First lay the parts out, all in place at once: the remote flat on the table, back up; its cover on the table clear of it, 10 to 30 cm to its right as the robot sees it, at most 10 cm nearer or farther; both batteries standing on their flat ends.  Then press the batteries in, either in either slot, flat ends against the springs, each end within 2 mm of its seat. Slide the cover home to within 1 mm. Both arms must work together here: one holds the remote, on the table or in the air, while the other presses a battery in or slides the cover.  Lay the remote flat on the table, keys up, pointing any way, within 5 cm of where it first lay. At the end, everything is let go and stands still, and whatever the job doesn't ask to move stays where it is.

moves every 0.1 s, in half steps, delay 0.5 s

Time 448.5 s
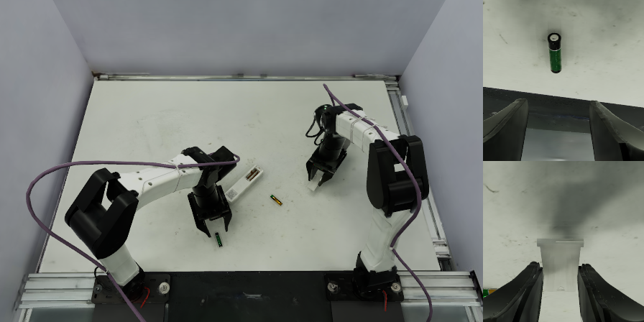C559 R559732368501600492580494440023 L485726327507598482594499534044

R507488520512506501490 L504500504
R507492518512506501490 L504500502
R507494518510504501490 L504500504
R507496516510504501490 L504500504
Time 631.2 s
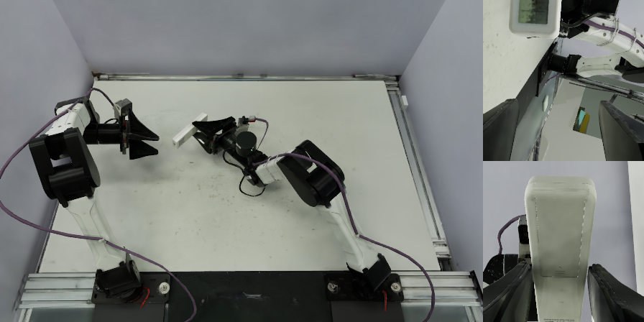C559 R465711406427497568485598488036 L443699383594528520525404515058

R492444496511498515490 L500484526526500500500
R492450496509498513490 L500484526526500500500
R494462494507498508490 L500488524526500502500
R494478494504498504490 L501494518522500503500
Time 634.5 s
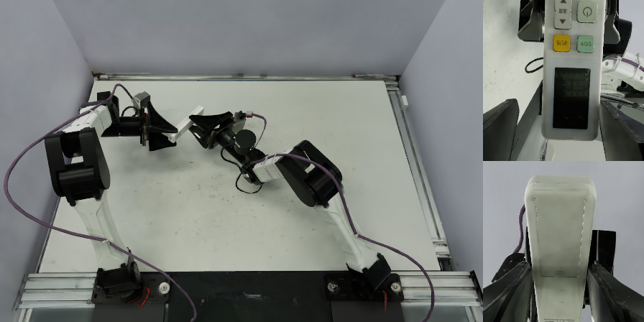C559 R464704406427487567477597494036 L455703392594526521524404511058

L502496506506500498500
L502496506
L502496504
L502496502
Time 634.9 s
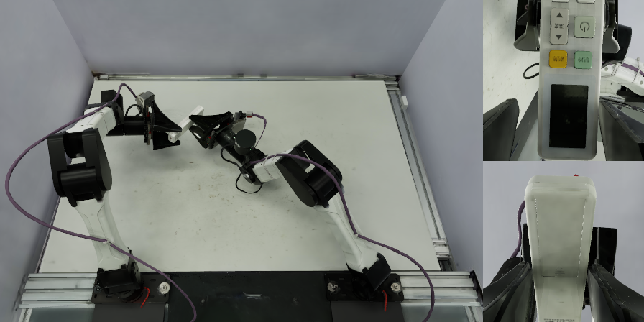C559 R464704406427487567477597494036 L457703393594526521524404510058

L502496502504500498460
L502496500502500500460
L500498500500500500460
R502496502 L500504500500500502465
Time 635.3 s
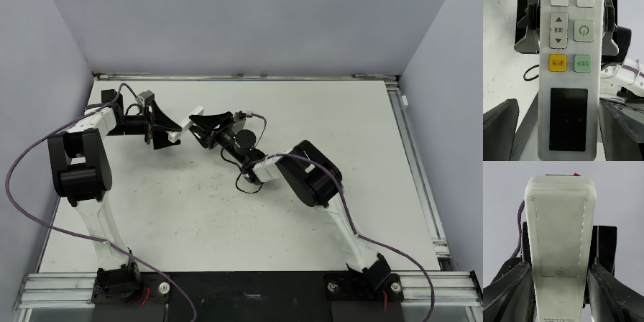C559 R464704406427487567477597494036 L457703394594526521524403510058

R502496502 L500504500500500502465
L500504500500500502465
hold
R502496502
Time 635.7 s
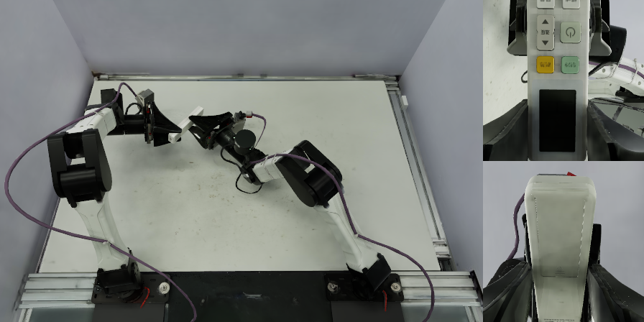C559 R463704406427488567478597494036 L458702394595524522523403508036

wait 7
R502498500502500502525
R502498500500500502525
R502498500500500502524
R500506502
R500510502 L498496500
R500510502 L498496502
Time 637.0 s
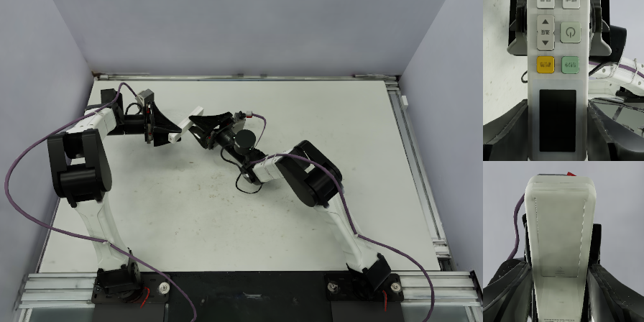C559 R463704406427488567478597494036 L458702394595524522523403508036

R500512502 L498496502
R500512502 L498496502
R500510500 L498496502
R521516481 L498496502
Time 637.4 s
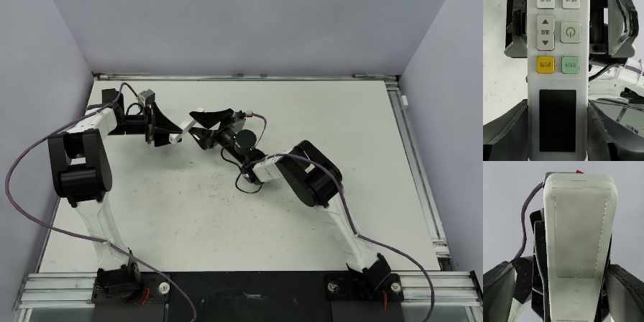C559 R464702406427485567475597494060 L458703394594526522525403508036

R543520461 L498496502
R551522453
R560506446507500490500 L490502499505500508490
R568488446513498483500 L482508497513500519490
R570484446515498479500 L478512497516500525490
R569478454520498469500 L468516496526500536490
R563480460523496459500 L458516497531498544490
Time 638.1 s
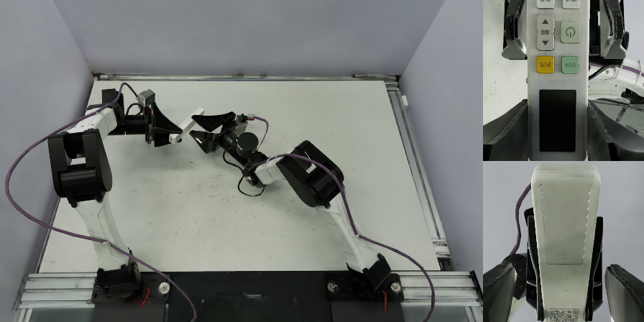C559 R467707402426490567478597490060 L458703394594526522525403508036

R559496460521494449500 L450516497537498552490
R559512462518494441500 L446520495539498555490
R557526461514494437500 L446530491537498556490
R557544459510494433500 L447542489533498556490
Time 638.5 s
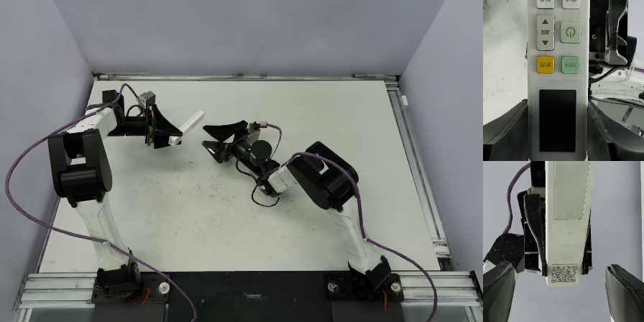C559 R477704395427493568486599494060 L457705392593531521530405506036

R559552460507494428500 L444546492532496558490
R561556460507494428500 L440542498536496558490
R563560460505496428500 L438538502538496561490
R565564458505496426500 L435536508540498561490
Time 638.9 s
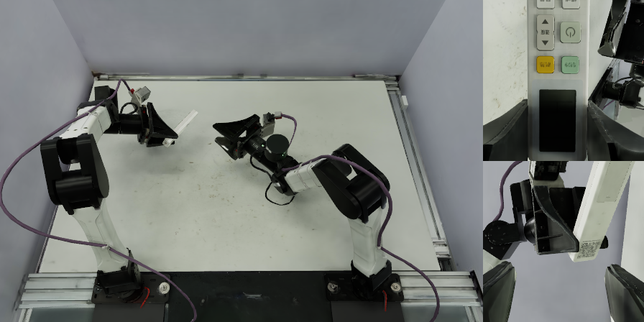C559 R486695390425498567504600508060 L452705391585545527549414491036

R567568456503496426500 L435534510540498561490
R571568458503498426500 L435536510538498561490
R576568463503500426500 L435536510538496561490
R578566465503500426500 L435532512538496561490
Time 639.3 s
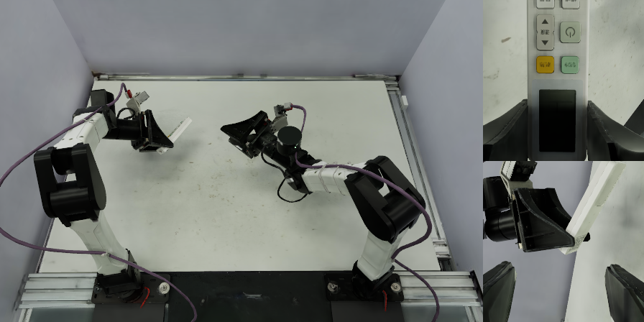C559 R494691386426511567530594517060 L447710387573560534567429481036

R578564465503500426500 L435530516540498561490
R578554467505500426500 L435530518542498561490
R576542471507500428500 L439540520542498561490
R574532471509500428500 L441550520540498561490
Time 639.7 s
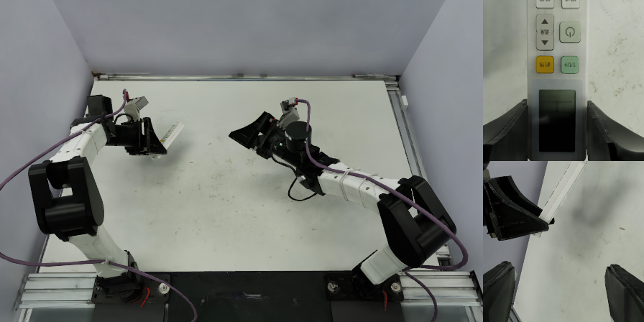C559 R500689381430523567550583525060 L441714386560568542580447473036

R574530471508500430500 L450562527535498548490
R568532468506500432500 L460562534528498536490
R554534473504498444500 L468544536524496526490
R552532475503498448500 L476536537519496519490
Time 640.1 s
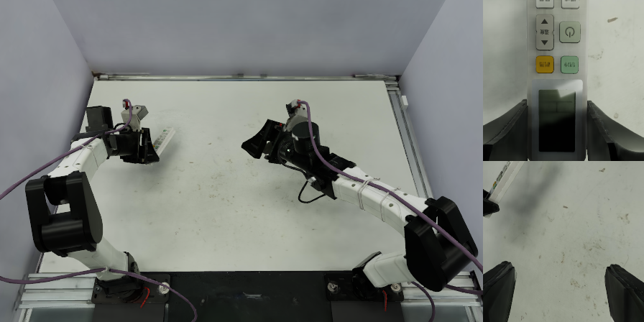C559 R512691376440540570574561529060 L434720383541574553591473467036

R549530479503500450500 L480536531515498515490
R547524479503500452500 L484536525511498513490
R535520484502500464500 L487530519509498513490
R531518488500500468500 L487526515507498510490
